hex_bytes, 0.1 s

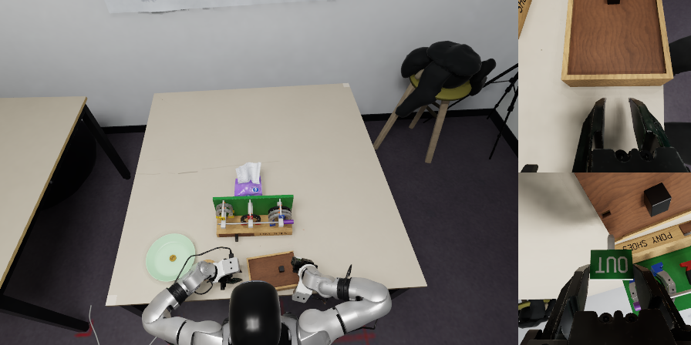R 134 1056 348, -12 77 63, -96 -26 13, 43. L -82 1103 308, 69 71 11, 15 1 -99, 24. Camera 1150, -1 82 57, 100 1 0

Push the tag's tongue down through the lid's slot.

84280B80C82480C6E8FFF800800800800800800B38
